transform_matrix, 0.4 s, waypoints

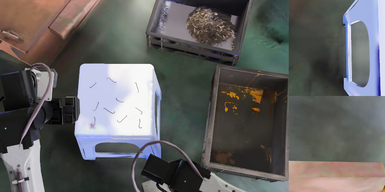R 86 -58 130, 4 4 -100, 95 30 5, 72. L 273 266 298, 46 -3 -89, -2 -100 2, 94. Camera 9 5 1102, 34 3 -94, 1 -100 -3
right matrix: -0.306 0.951 0.036 0.086 0.952 0.304 0.045 -0.058 0.032 0.048 -0.998 0.130; gripper: 0.072
left matrix: 0.886 -0.015 0.463 0.273 -0.003 -1.000 -0.028 0.266 0.464 0.023 -0.886 0.298; gripper: 0.094

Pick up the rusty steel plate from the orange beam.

right matrix: -0.019 1.000 -0.002 0.091 0.943 0.019 0.333 -0.045 0.333 0.004 -0.943 0.197; gripper: 0.031
left matrix: 0.886 -0.016 0.464 0.273 -0.003 -1.000 -0.028 0.266 0.464 0.023 -0.886 0.298
